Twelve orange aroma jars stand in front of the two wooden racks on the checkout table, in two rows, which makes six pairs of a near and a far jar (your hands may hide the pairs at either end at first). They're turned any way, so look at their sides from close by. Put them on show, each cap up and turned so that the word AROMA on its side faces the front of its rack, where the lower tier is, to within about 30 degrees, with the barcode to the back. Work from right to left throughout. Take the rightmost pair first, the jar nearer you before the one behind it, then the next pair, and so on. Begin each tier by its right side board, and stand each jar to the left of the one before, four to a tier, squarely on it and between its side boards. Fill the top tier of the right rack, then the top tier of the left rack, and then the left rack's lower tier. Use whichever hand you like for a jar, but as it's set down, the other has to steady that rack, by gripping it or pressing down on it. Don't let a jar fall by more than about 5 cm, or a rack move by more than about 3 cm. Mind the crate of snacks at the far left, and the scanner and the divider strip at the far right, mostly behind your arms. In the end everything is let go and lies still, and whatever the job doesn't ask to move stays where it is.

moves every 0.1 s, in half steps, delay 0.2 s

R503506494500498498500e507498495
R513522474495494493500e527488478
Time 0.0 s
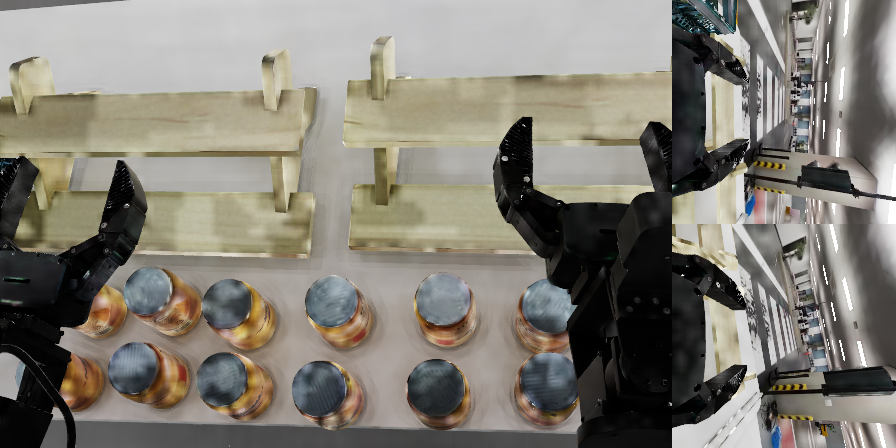C566 R524652337501520598598520495097e518628187 L412645332514507599599496486097e381627187

R525546444490490485500e555474457
R538562416487484479500e579454441
R539574396483476476500e598436433
R539576380479470475500e613416435
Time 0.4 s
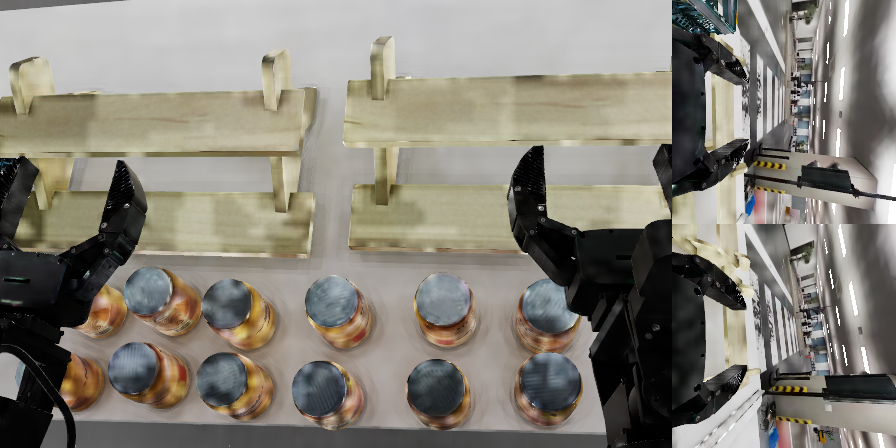C566 R528658328496524597599511501097e528622181 L412645332514507599599496486097e381627187

R531570369477464475500e620398446
R521564364475458475500e620384464
R507556366473454479500e613380485
R495546372474454485500e604382509
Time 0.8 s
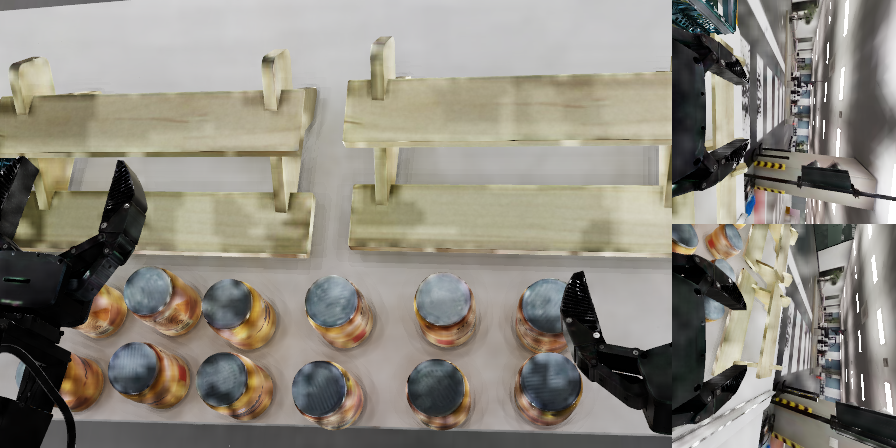C566 R533669307481537591598497522097e546608172 L412645332514507599599496486097e381627187

R484538381475454491500e590392527
R476530394477458495500e574408539
R476522412481464496500e556428541
R479516430486472500500e539448537
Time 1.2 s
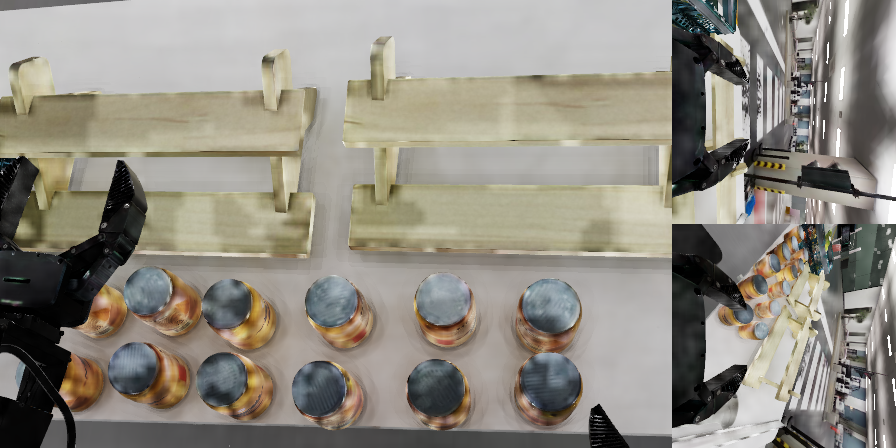C566 R530678281456555571583496555097e567585174 L412645332514507599599496486097e381627187

R486510457490484501500e523470525
R495506480494494501500e509488509
R499500494
hold
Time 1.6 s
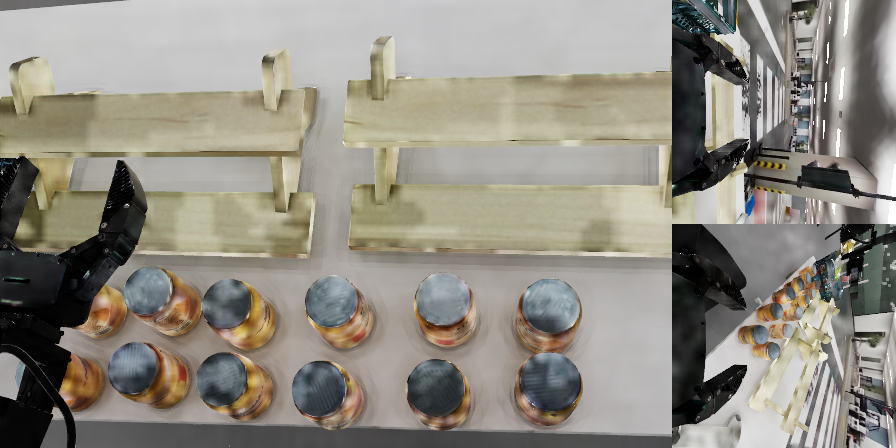C566 R527680271447559561575500566097e573577180 L412645332514507599599496486097e381627187

hold
hold
hold
R496504503497500496482 L523508509496508501460
R495508507495500495482 L546518516490518503460
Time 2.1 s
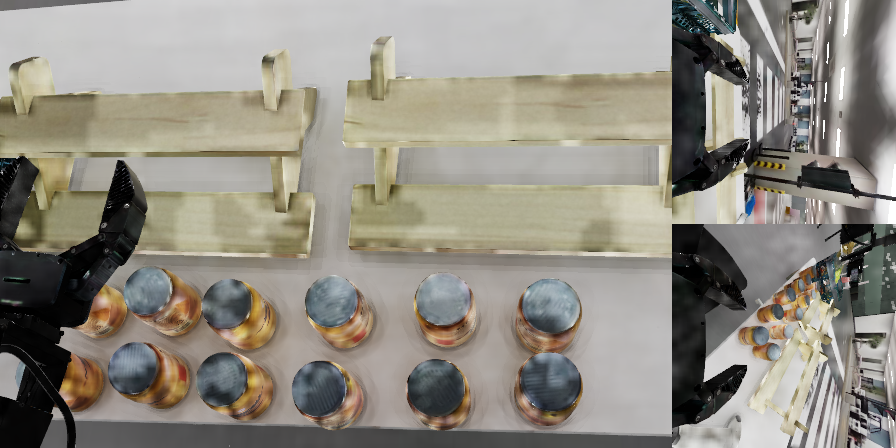C566 R527680271447559560575500566097e574576180 L412645332514507599599496486097e380627188

R491506509495498495485 L562520524488526504460e448506553
R493506509495500495492 L566520526486528504460e440506566
R495502507 L545512518493520505460
R493502507496500497500 L549512518493522505460
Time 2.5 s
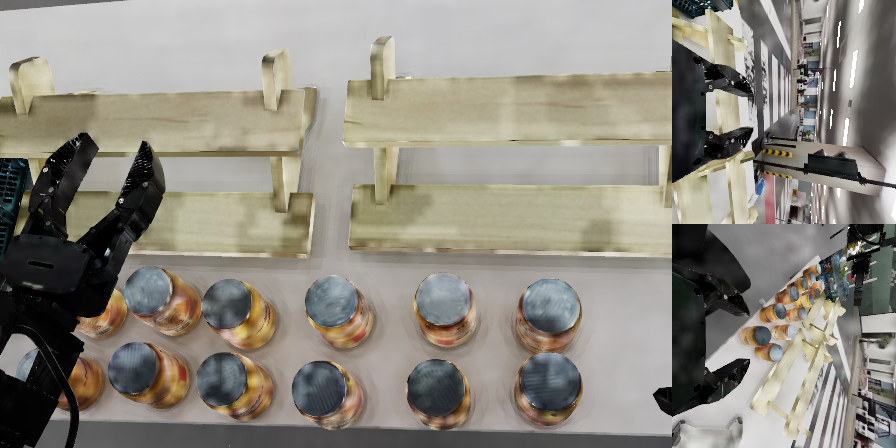C566 R526681272449563558575500566080e574576182 L420649335527514595596495474056e376628193

R493508507493500495500 L559524521487528508462
R493502507496498497500 L543512521491520505476
R493504507495498495500 L545510520491522507490
R493506509493500493500 L559522521487530510500e480500575
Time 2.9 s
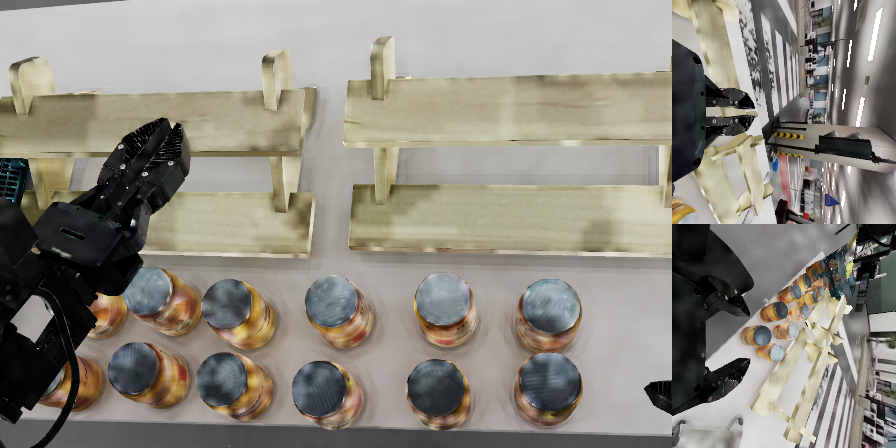C566 R525683273451567556575500566079e576575184 L432652339542523588590497457000e371629205

R493502507496500497500 L539510519493520507500
R493502509495498495500 L539510519493522507500
R493508509493498493500 L557524517487530510500
R491502511 L537510521493520509500
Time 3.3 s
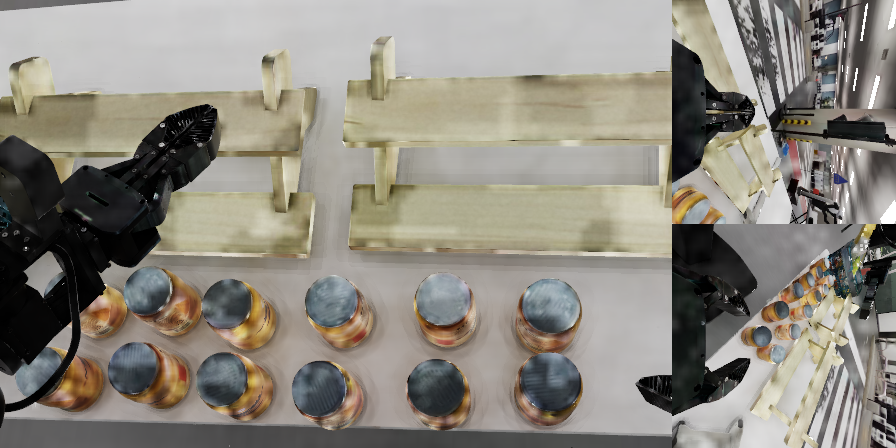C566 R524684274454571553575500566079e577574187 L440656342554531578583497444000e369629215

R493504509495500495500 L539510521495520509500
R493510507491500491500 L555524519489528511500
R489502509495498495500 L539514519493520509500
R491502509495498495500 L541510523495520511500
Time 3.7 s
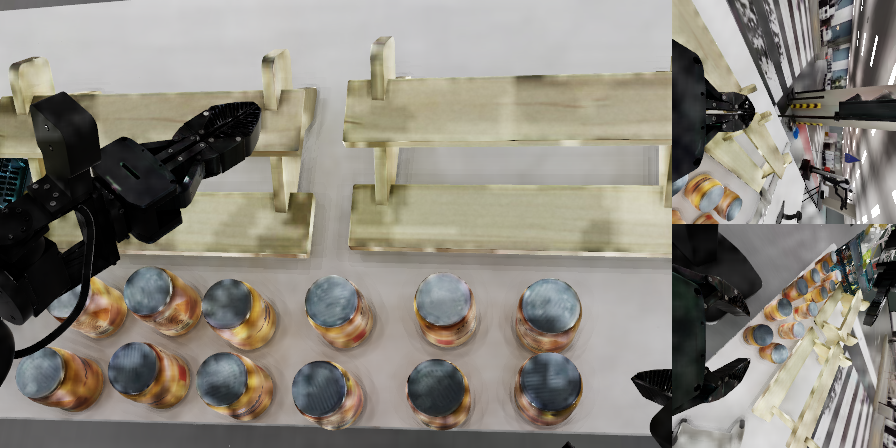C566 R523686275458576549575500566079e578574191 L451661345566541563570497428000e369628230

R493508507491500493500 L557526519492528513500
R491504509495500495500 L545514520495522509500
R489504509495498495500 L541518521495520511500
R491510507493500495500 L549532520494524513500
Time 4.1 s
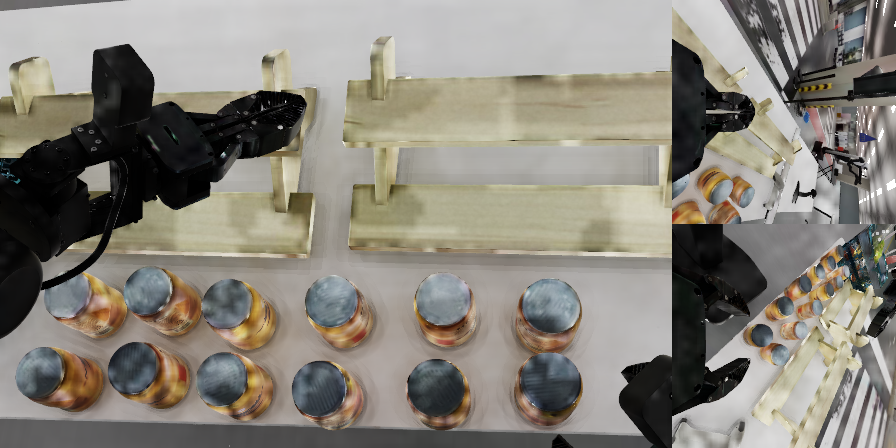C566 R522687277461580546575499566079e580574197 L460663349572548550558499419000e372624244

R491506511495498495500 L549524520495520511500
R491508509495498495500 L533528518497514508500
R489506511495500495500 L524536511499512506500
R490504513 L519534508499510506500
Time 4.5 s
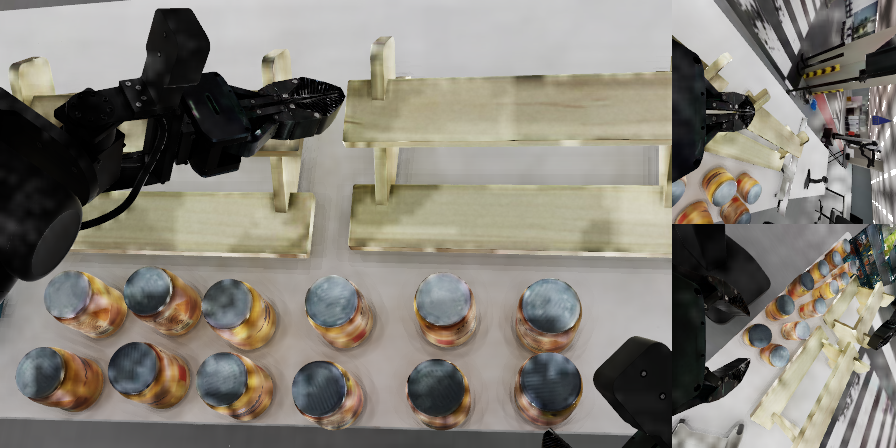C566 R521689278463583542575500566079e581574201 L467668352574554539547499412000e377621254

R491502511498500498500 L511526505499506504500
R495504507 L506520503
R495504509498500498500 L502520502e499492510
R495504507 L500520500e495492511
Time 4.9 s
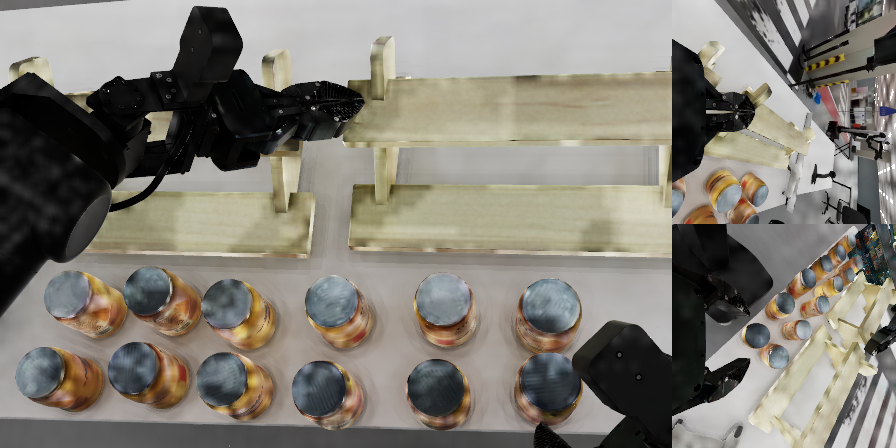C566 R520690279466585540575500566079e580577203 L471674353575557535542500409000e381619259

R495502509499498496500 L496518501
R495504505 L496518501
R493502507498500498500 L500516500
R495504505 L498518498
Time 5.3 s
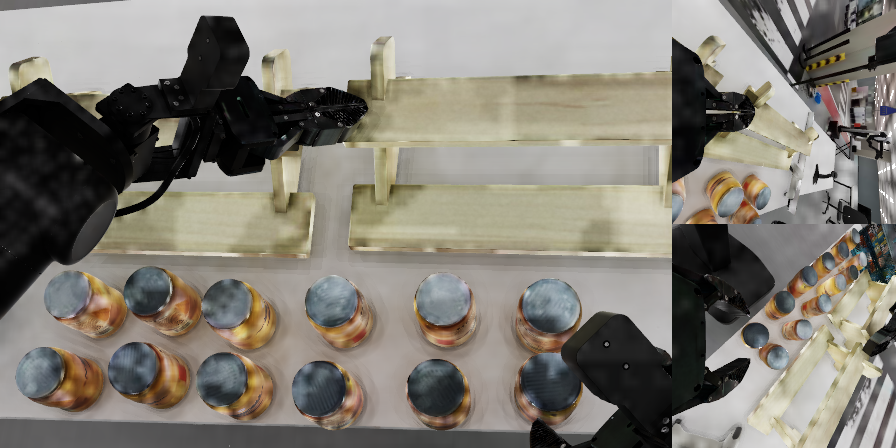C566 R519691280467586538575499566079e579580204 L471677353575557535542500409000e381618260

R495500507 L497518496
L495516495
L495516495
L495516495
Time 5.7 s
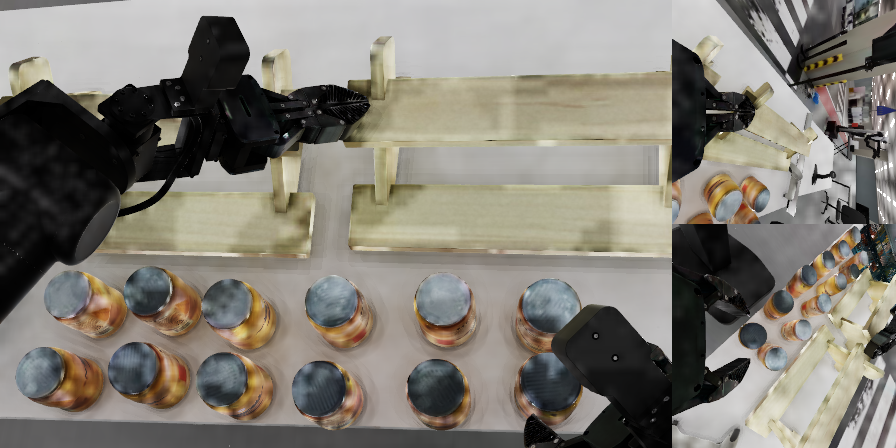C566 R518691281468587537575500566079e578583204 L472677354576555535542501409000e382618260

L495516495
L495516493
L495516493
L495516493
R492512501 L495518493
R484524502 L495520493
R479538509 L495522493
R480544517 L495524493
R484534516 L493524493
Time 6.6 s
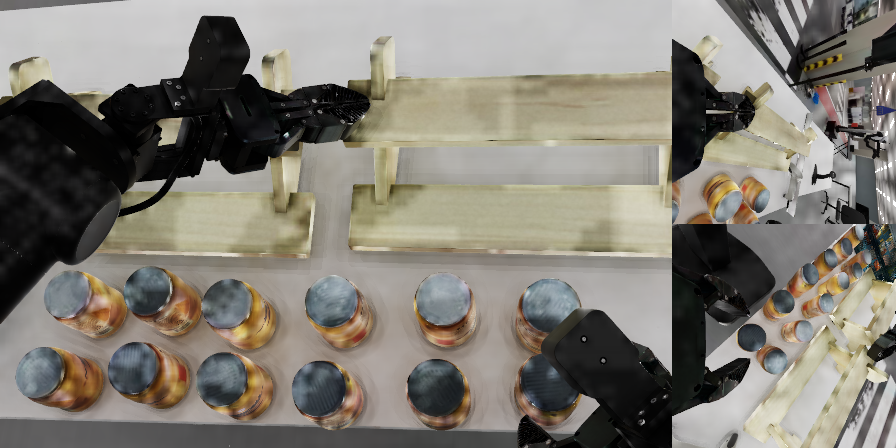C566 R516696282468587537575499566079e576588203 L472677354576555535542501409000e382618260

R490522513 L493524491497500504500
R497510508500500500474 L493524491495500505500e493494507
R498504502500500500474 L493524491495500505500e493494505
R500500500500500500478 L491524491497500504500
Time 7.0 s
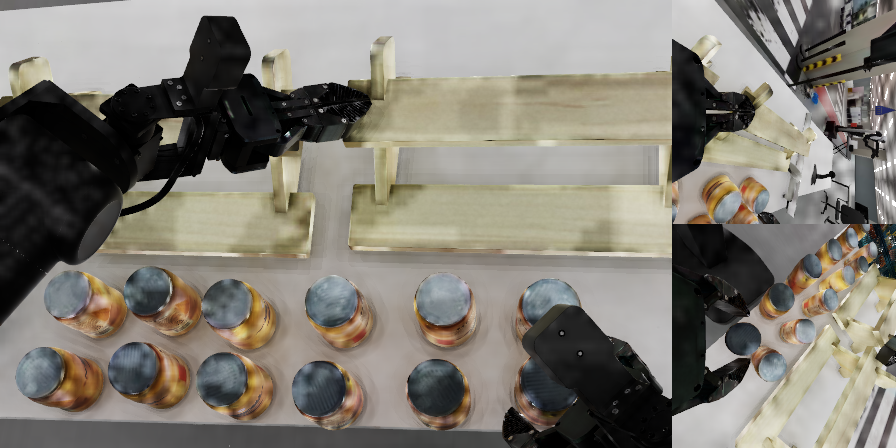C566 R513701284468587537575500566075e573595203 L472677355576555535542500409000e382618261

R500500498500500500489 L491524489
R500500500500500500489 L491524489
R500500498500500500489 L491524489
R500474500 L491524489
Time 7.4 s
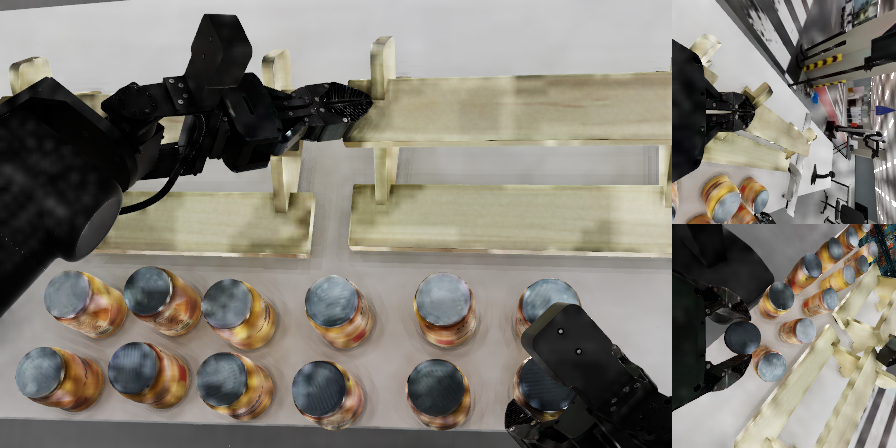C566 R513701284468587537575499566065e573595203 L472677355576555535542500409000e382617261

R500448500 L491524489
R501426508502508500490 L491524489
R501420508502516500490 L491524489
R501432504502514500490 L491524489
R503432510502514500490 L491524489
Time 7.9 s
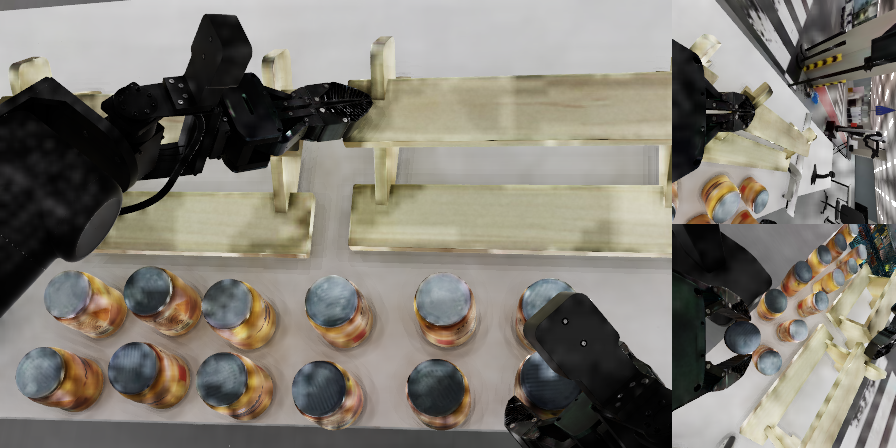C566 R513691284469587538578500562065e575590203 L472677355576555535542500409000e382617261

R505428509502520500490 L491524489e490494503
R506422515504520497490 L491524489e491494505
R511424521502522500490 L491524489497502506500
R514424528504524499490 L491524489497500504500
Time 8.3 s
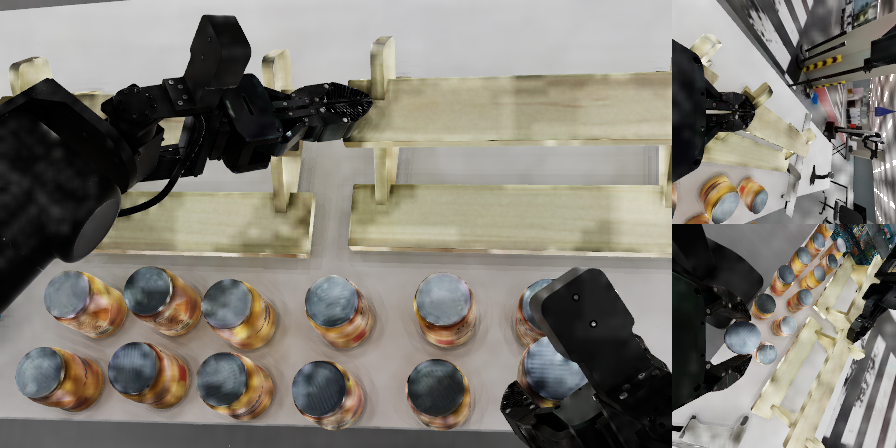C566 R514678284475588541586500551065e577585201 L472677355576555536542500409000e381616262

R518426532504524499490 L491524489
R521432540504524499490 L491524489
R531438552504526499490 L491524489
R531446552504524499490 L491524489
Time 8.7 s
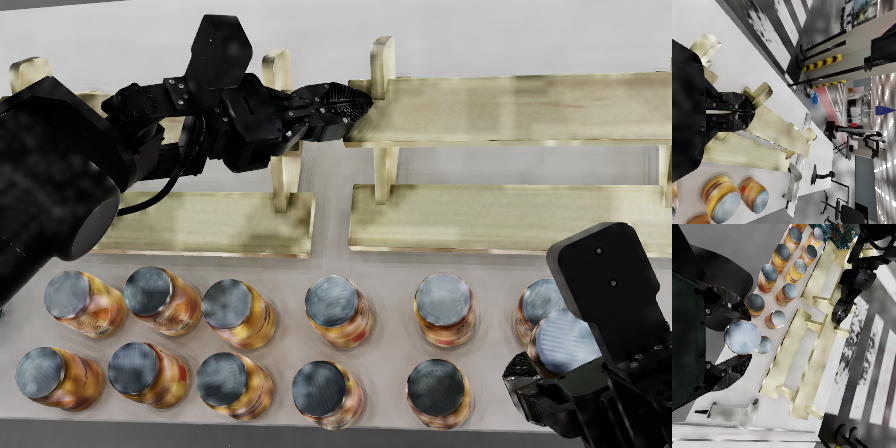C566 R517665288483588544593500536065e577586199 L473677355576555535542501409000e381616262

R538458558504524497490 L491524489
R543466563504526499490 L491524489
R542472559504524499490 L491524489
R538474558502524500490 L491524489e493494505
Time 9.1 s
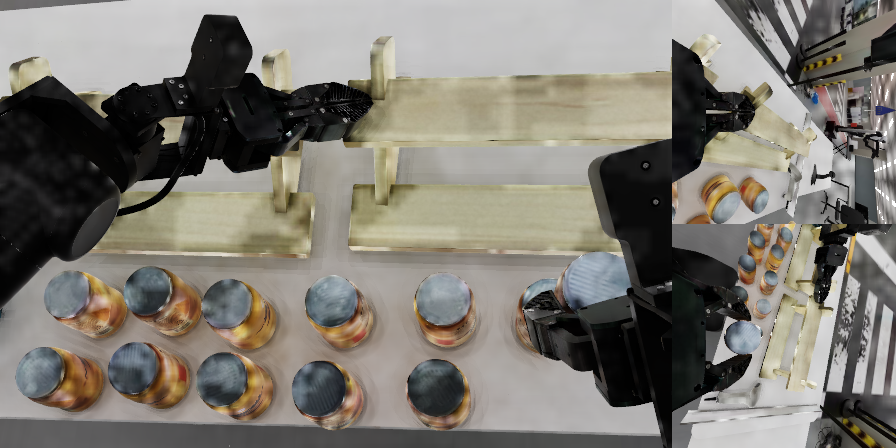C566 R524655299492588548599500516065e578584206 L473677355576555535542501409000e381616262

R538474562502526500490 L491524489e493494505
R538476560502524498490 L491524489497502506500
R532476562502526498490 L491524491497500504500
R531474567502528500490 L491524491497500504500
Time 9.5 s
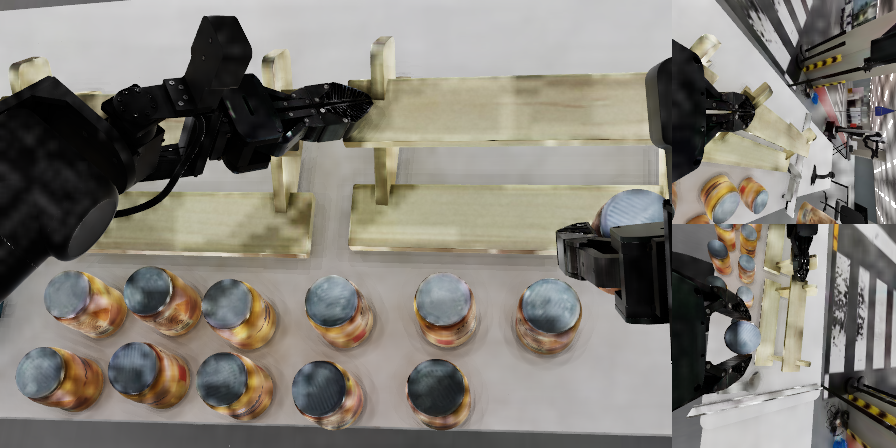C566 R532651309501587548600500499065e579582213 L473677355576555535542501409000e380615263

R527474565504524499490 L491524489497500504500
R521472568504524501490 L491524489497500504500
R517472570502526502490 L491524489497500504500
R517472568502524502490 L491524489497500504500
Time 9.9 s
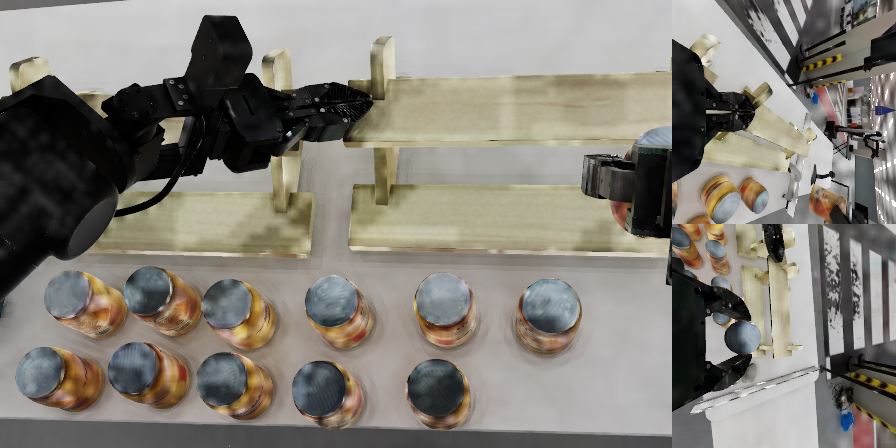C566 R537648319510587548599498483065e577585221 L473677355576555535542501409000e380615263

R511472571502524502490 L491524489497500504500
R510472573502526500490 L491524489497500504500
R504474574502524502490e473504568 L491524489497500504500
R504490574502524502490e474498564 L491524489497500504500
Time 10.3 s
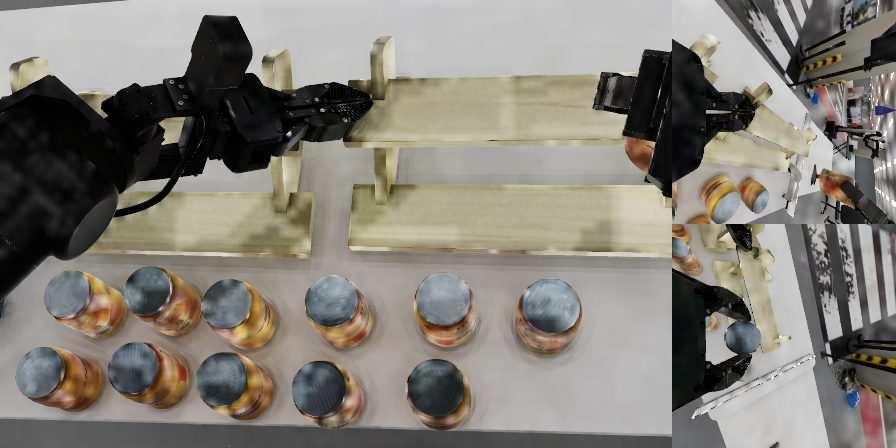C566 R541644332518587545594498465065e571593232 L473677355576555535542501409000e380615263

R510506573502526500490 L491524489497500504500e495494505
R503514568502524500490 L491524489497500504500e495494505
R501534550502522502490 L491524489497500504500
R503552536502522502490e471512528 L491524491495500505500
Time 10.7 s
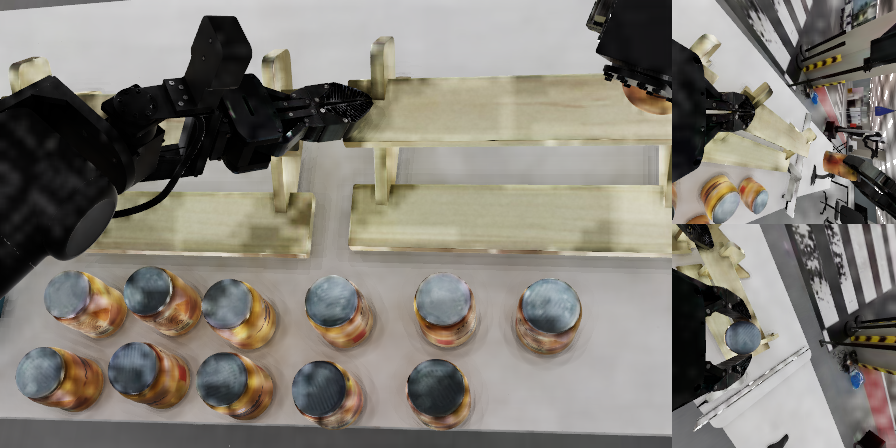C566 R543644346526587542586499450065e565595244 L473677355576555536542501409000e379614264

R503564524498522500490e475512521 L491524491495500505500
R502558514498518498490 L491524491497500504500
R499548508500514500490 L491524489
R500540502502512500490 L491524489
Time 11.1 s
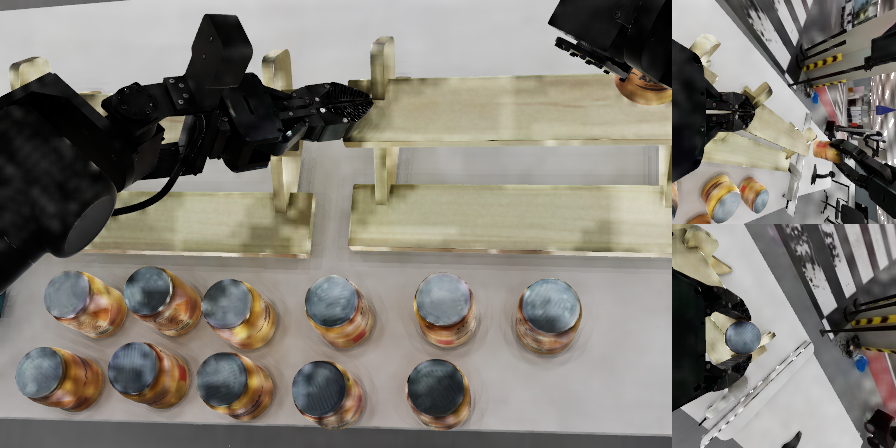C566 R543656353532587537577499436065e558599250 L473677355576555535542501409000e379614264

R500532500500510500490 L491524489
R498520500 L491524489
R500514502e504494503 L491524489
R503514504e508490501 L491524489
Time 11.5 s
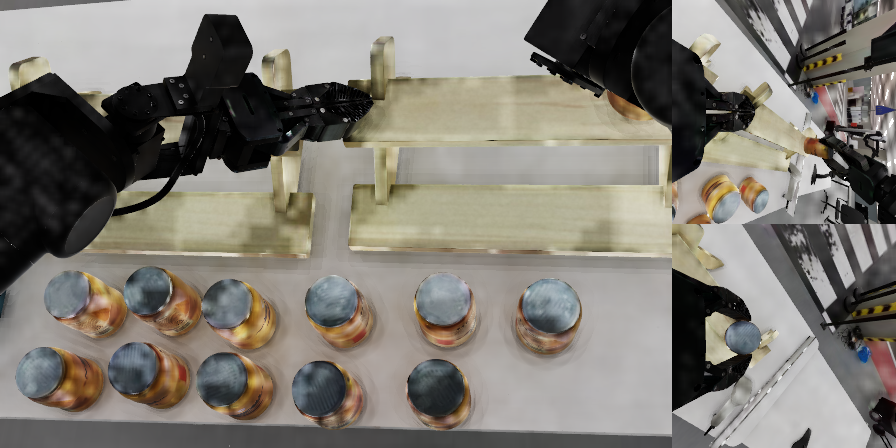C566 R543663353534587535573499431065e555602251 L473677355576555535542501409000e379614264

R506512501 L491524489
R506510503 L491524489
R504510503 L491524489
R504512501 L491524489
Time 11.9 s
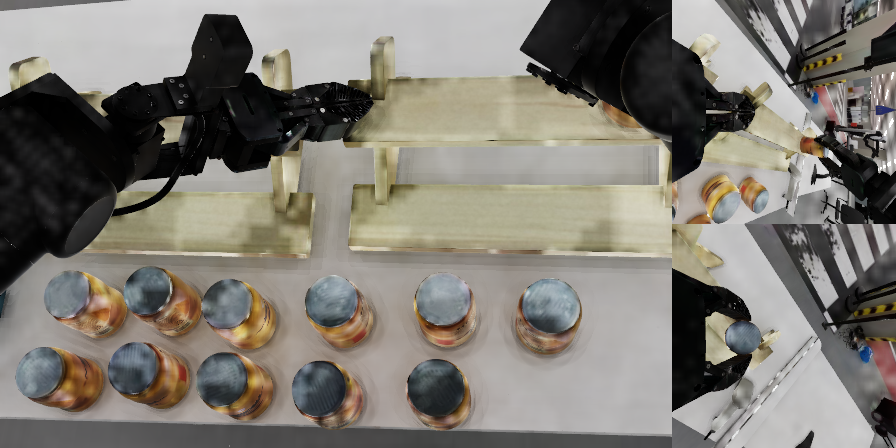C566 R543666353534587535573499432065e555601252 L473677355576555535542501409000e379614264

R500510502 L491524489
R500504502 L491524489e494496503
L491524489e494496503
L491524489497500504500
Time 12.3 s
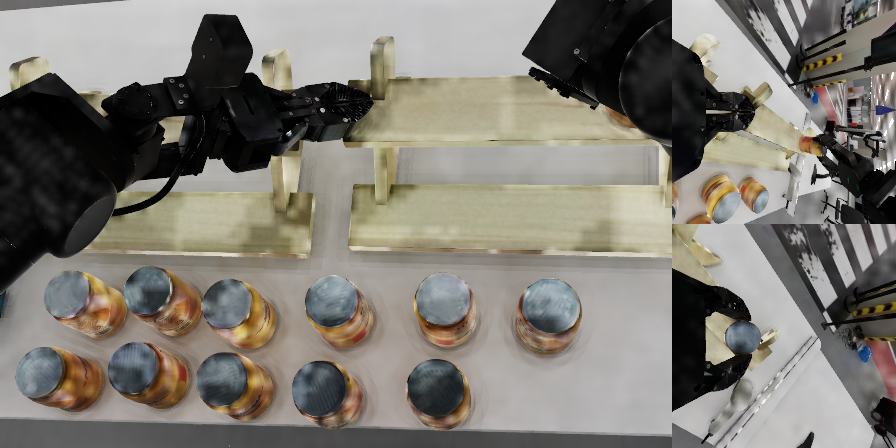C566 R543667353534587535573499431065e555602252 L473677355576555535542501409000e379614264

L489524489497500504500
L491524489497500504500
L491524489497500504500
L491524489495500505500
L491524489495500505500
R500502498500500500514 L489524489497500504500
R500502498500500500510 L489524489
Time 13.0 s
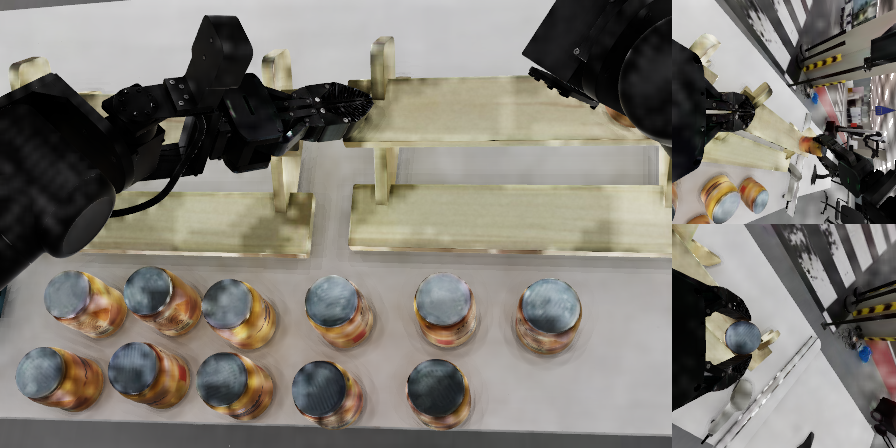C566 R543667354534587535573499431065e554602252 L473677355576555535542501409000e379613265

R500502500500500500507 L491524489
L491524491
L491524491
L491524489
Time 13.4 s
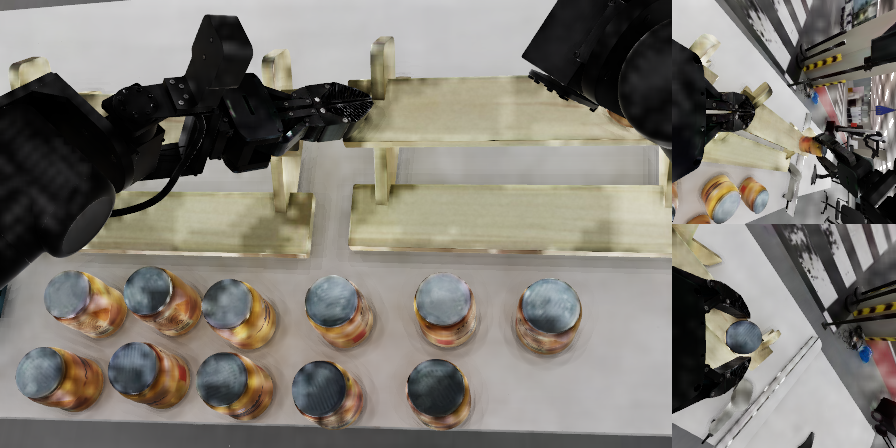C566 R543668353534587535573499431073e555602252 L473677355576555535542501409000e379613265

L491524489497500504500
R491478491500500500512 L491524489497500504500
R483456480500500500512 L491524489497500504500
R476458471499488504510 L491524489497500504500
R475474463495474507505 L491524491497500504500
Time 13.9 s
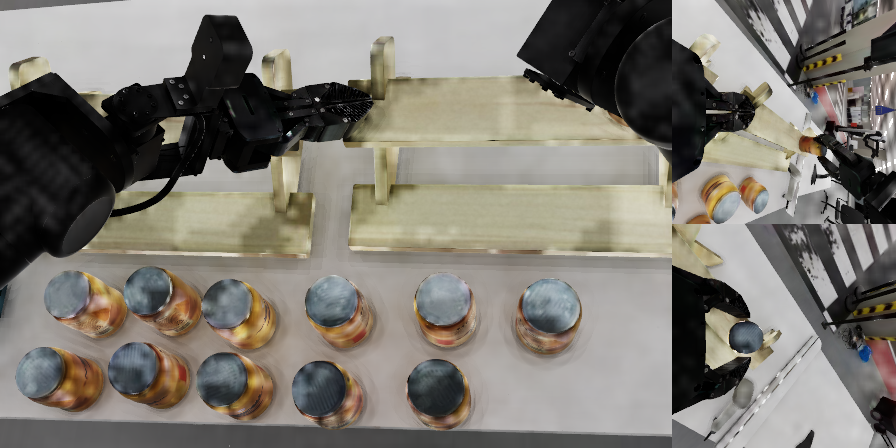C566 R542665352535587535573499431078e555601251 L473677355576555535542501409000e379613265

R480496456493466505500 L491524491497500504500
R482508454491462505500 L491524489497500504500
R482518454488462504500e538464479 L491524489497500504500
R487520459490462503500e530466486 L491524489497500504500
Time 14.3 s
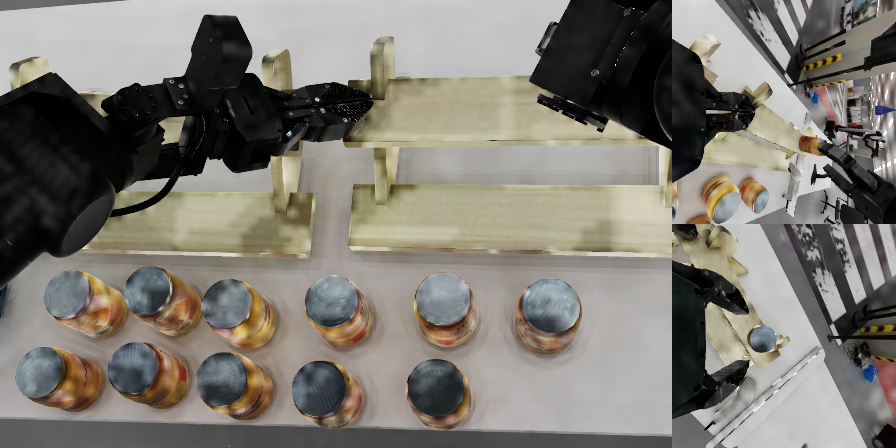C566 R536661345524590537584500446085e562598247 L473677355576555535542501409000e379613265

R487524461490462501500 L491524491497500504500
R489524461488462502500 L491524491497500504500
R489524463488462502500 L491524489497500504500
R496524466488464500500 L491524489497500504500
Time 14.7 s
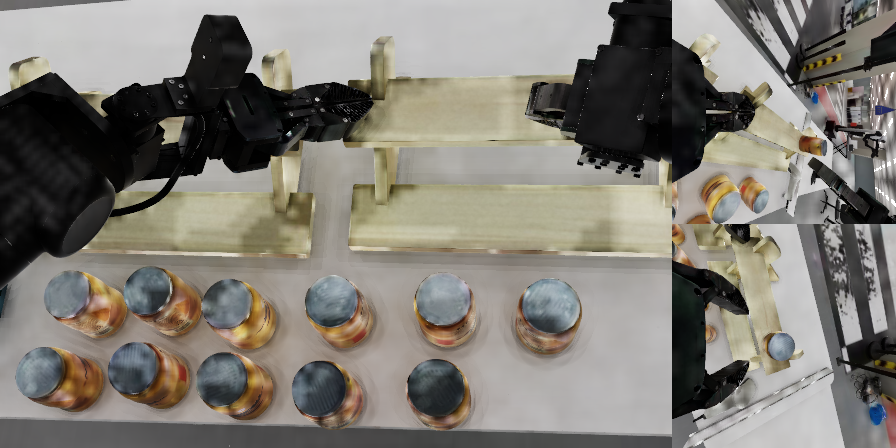C566 R530667335509593535597500475085e567592244 L473677355576555535541501409000e379613265

R494524467488464500500 L491524489497500504500
R492522469488462500500 L491524491497500504500
R492522469488462498500 L491524491497500504500
R490522469488464498500 L491524489497500504500
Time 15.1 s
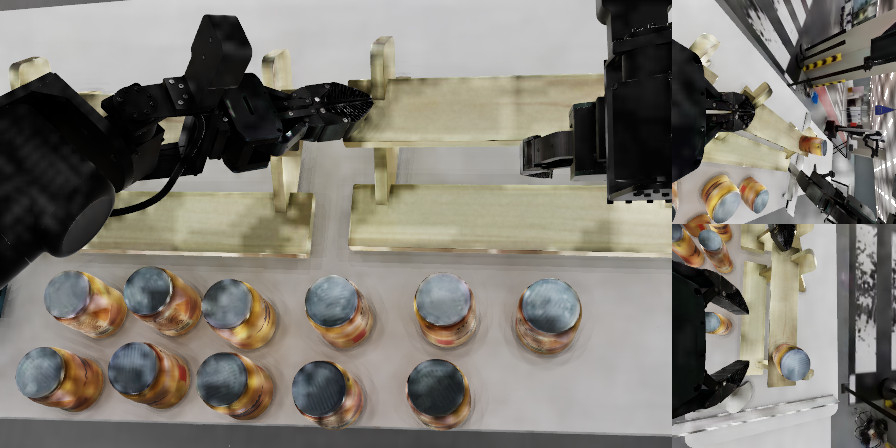C566 R528671329500596529600500499085e567590245 L473677355576555535541501409000e379613265

R484524468488462498500 L491524489497498504500
R486522468490462497500 L491524489497498504500
R485522466489462495500 L491524489497500504500
R485522464489462495500 L489524489495500505500
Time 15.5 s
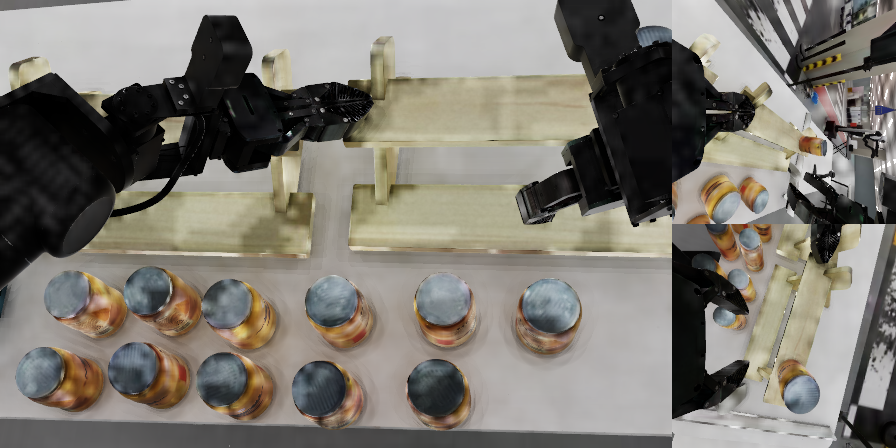C566 R526677322495598519596499529085e566589249 L473677355576555536542501409000e379613265

R481524464489462495500 L489524489495500505500
R481524464489462493500 L491524489497500504500
R481524462489460493500e495480523 L491524489
R481524460491460493500e495476523 L491524489497500504500
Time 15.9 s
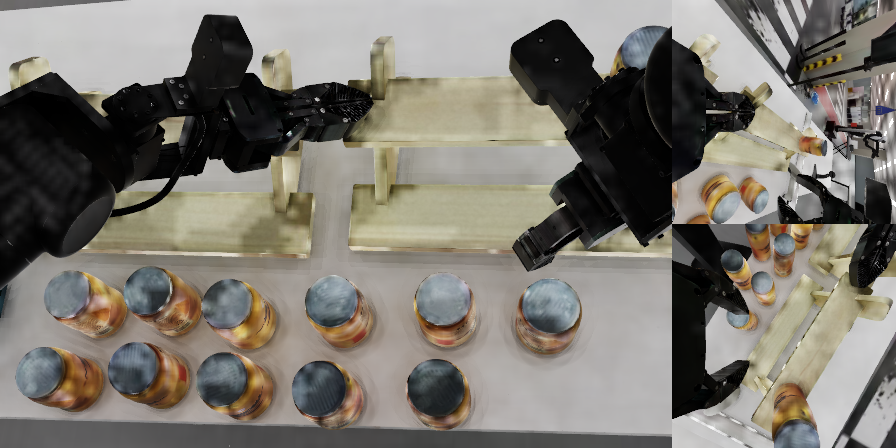C566 R523681316494599512586499551085e564588251 L473677355576555535542501409000e379613265

R487526461493462491500 L491524489497500504500
R489524463493468491500 L491524489497500504500
R488518471493476493500 L491524489497500504500
R489514477496484497500 L491524489
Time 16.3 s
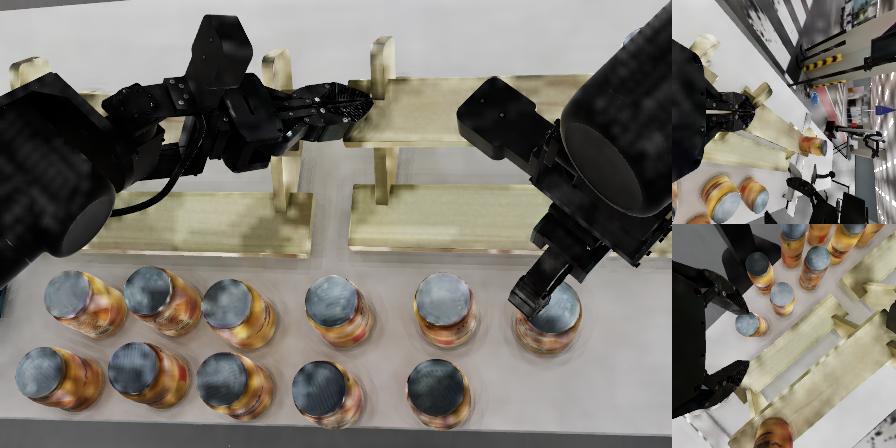C566 R520686309497600505570499572085e563585255 L473677355576555535542501409000e379613265

R493512481497488496500 L491524489
R494512483498490498500e499486510 L491524489497500504500
R494510485498492498500e500484512 L491524489
R500508488499492496500 L491524489497500504500
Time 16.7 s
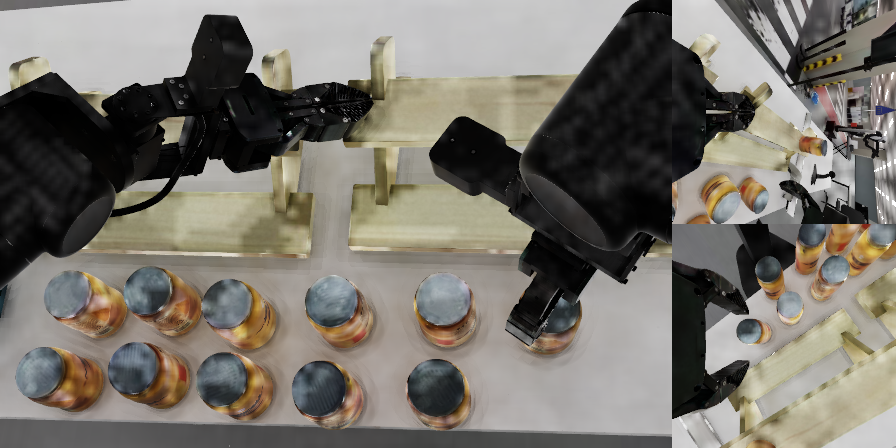C566 R517689304499600501560499580085e562585257 L473677355576555535542501409000e379613265

R496508488500492498500 L491524489
R492508487498492498500 L491524489
R494506489 L491524489
R497504494 L489524489
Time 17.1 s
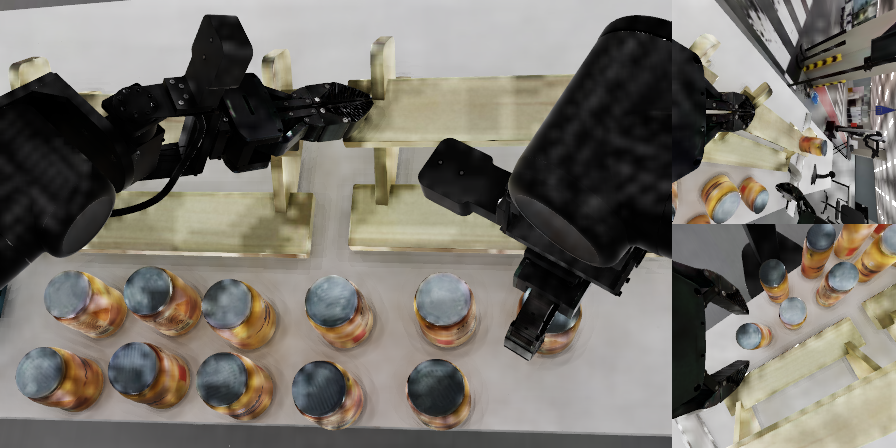C566 R517691302501600501556499583085e562584258 L473677355576555535542501409000e379613265

R502502498e501492504 L491524489
R501502496e501492504 L491524489
L491524489497500504500
L491524491
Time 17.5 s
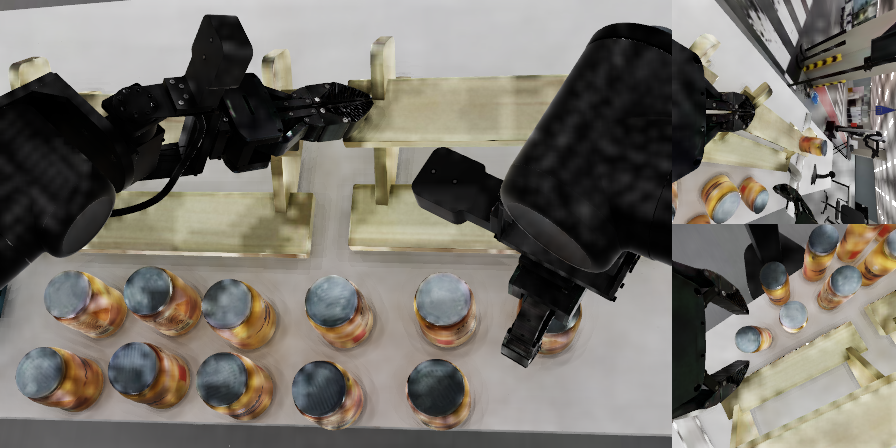C566 R517692301501600500555499583085e561583259 L473677355576555535542501409000e379613265

L491524489
L489524489497500504500
L491524489497500504500
R502514502 L491524489497500504500
R503528504 L491524489497500504500
R500542502 L491524489497500504500
R498548498 L491524489497500504500
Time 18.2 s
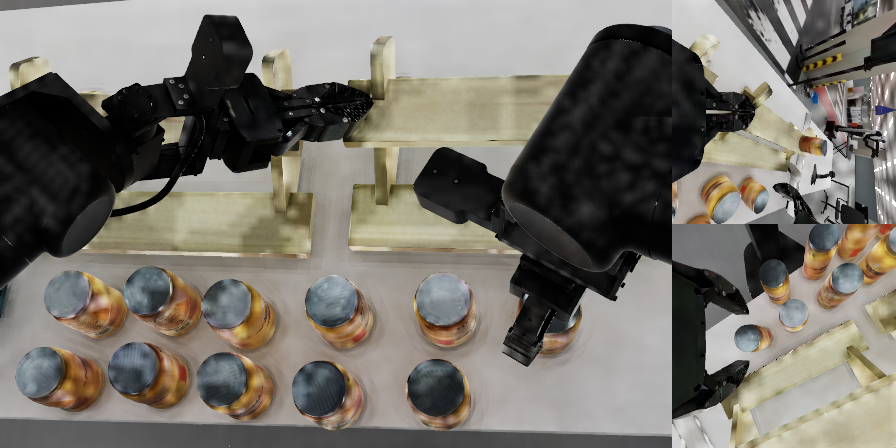C566 R517694302501600501556499583085e561584259 L473677355576555535542501409000e379613265

R499538496 L491524489497500504500
R499526496 L491524489497500504500
R500512498500498500467 L489524489497500504500
R498504498500498500467 L491524489497500504500
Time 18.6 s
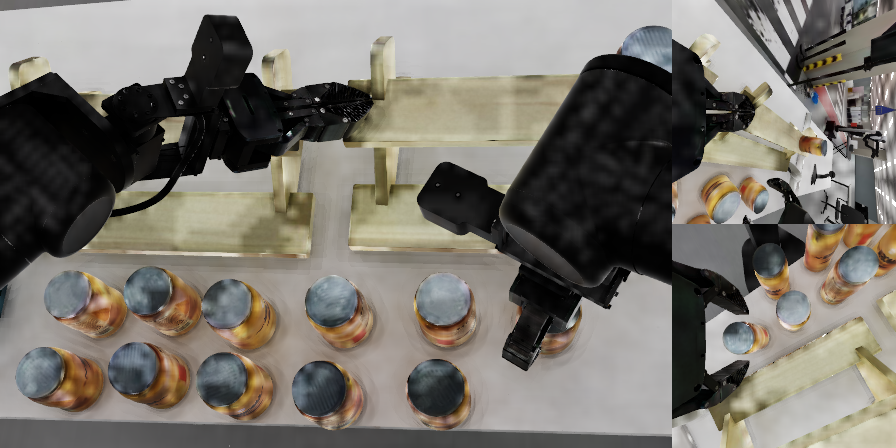C566 R517701302502600500556499583085e559587260 L473677355576555535542501409000e379613265

R498502498500500500472 L491524489497500504500
R498500500500500500487 L491524489497500504500
R498500500500500500489 L491524489497500504500
R498500500500500500489 L491524489497500504500
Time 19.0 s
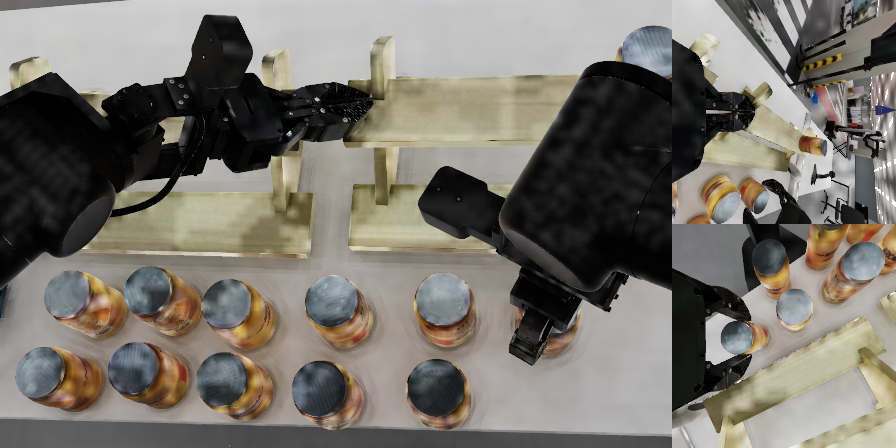C566 R517701301502600500555499583065e559587260 L473677355576555535542501409000e379613265

R498500500500500500489 L491524489497500504500
R498478498 L491524489497500504500
R498456498 L491524489497500504500
R501448506502488502490 L491524489497500504500
R504452512502476502490 L491524489497500504500
R505458505502468500490 L491524491497500504500
R503462504502462498490 L491524489497500504500
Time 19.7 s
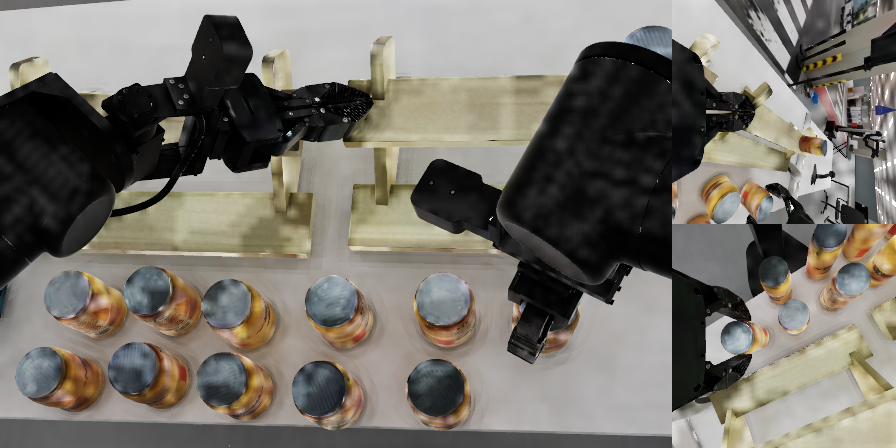C566 R516693301501600500548500588065e561582260 L473677355576555535542501409000e379613265

R504476501500476498490 L489524489497500504500
R504490501500494500490 L491524489497500504500
R504498503 L491524489497500504500
L491524489497500504500
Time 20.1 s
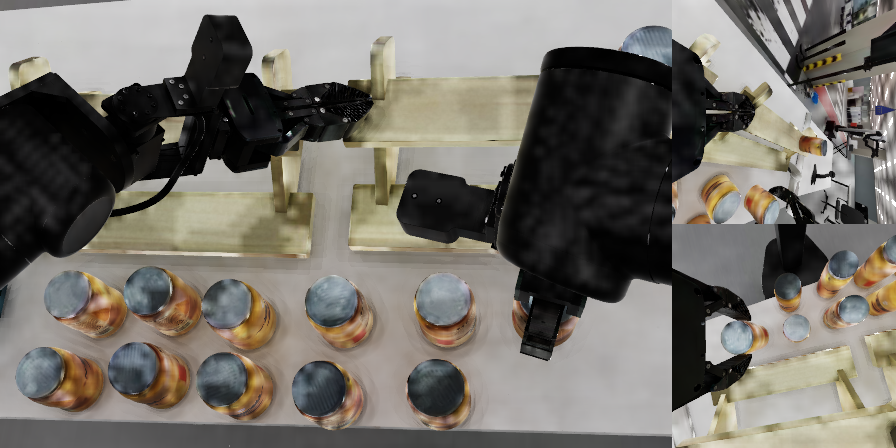C566 R517689301501600500533500594065e562576261 L473677355576555535542501409000e379613265

L491524489497500504500
L491524489497500504500
L491524489497500504500
L491524489497500504500
R500486502500482500490 L491524491497500504500
R500474502500466500490 L491524489497500504500
R502468502502460500490 L489524489497500504500
R504468503502460500490 L491524489497500504500
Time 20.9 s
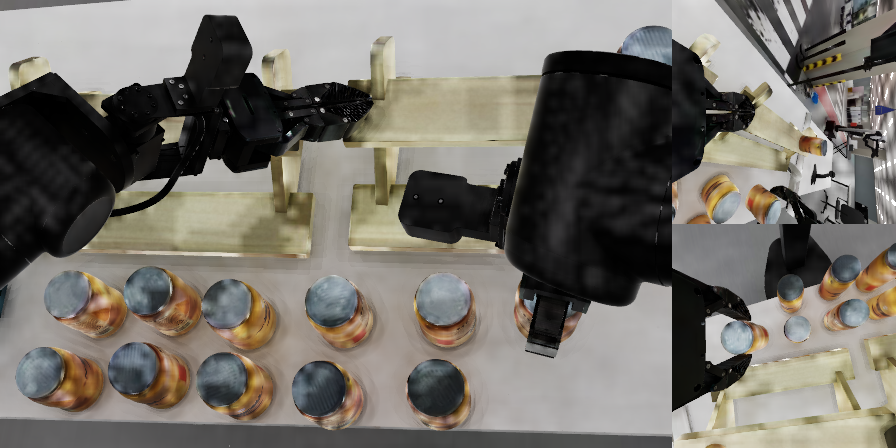C566 R517687301501600500525500597065e563574261 L473677355576555535541501409000e379613265

R504470503500460498490 L491524489497500504500
R503472506500460498490 L491524489497500504500
R503472506500460500490 L491524489497500504500
R505472505500460500490 L491524489497500504500
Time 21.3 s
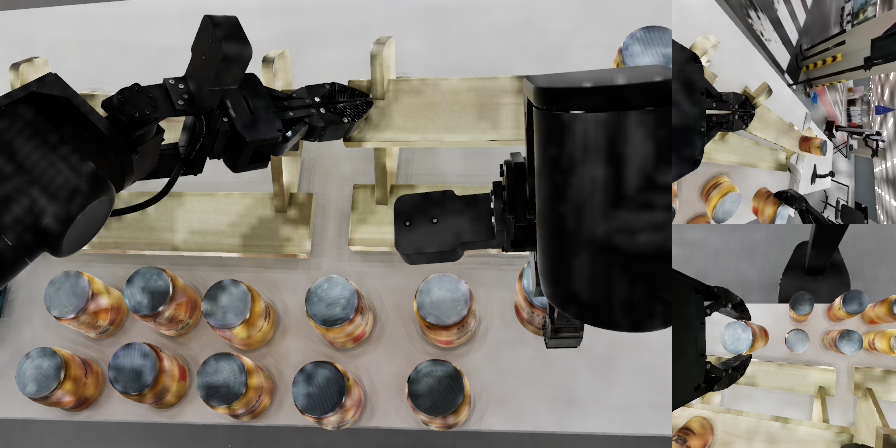C566 R517681302501600501497499600065e565567260 L473677355576555535541501409000e379613265

R507474509500462498490 L491524489497500504500
R506474511500462498490 L489524489497500504500
R506476515502460500490e510488487 L491524489497500504500
R508476515502460500490e512492486 L491524489497500504500
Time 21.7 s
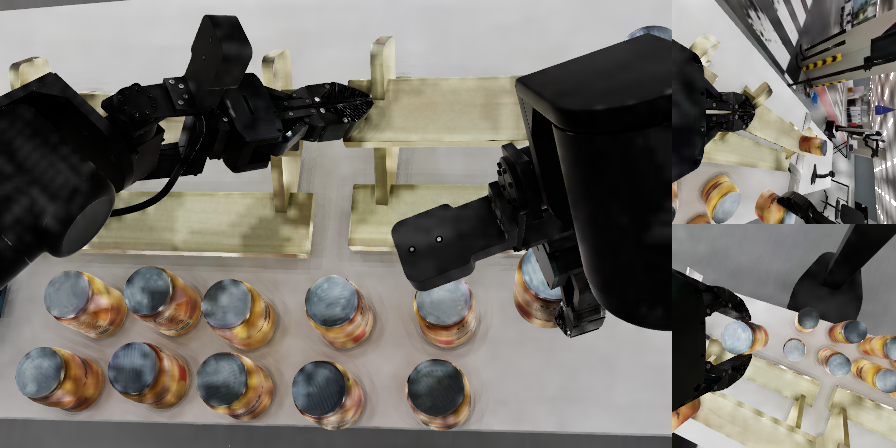C566 R517676303500600501468500595065e567561259 L473677355576555535541501409000e379613265

R506478515500462500490 L491524491497500504500
R505478520500462500490 L491524489497500504500
R507480523502462498490 L491524489497500504500
R507482523502462498490 L491524489497500504500
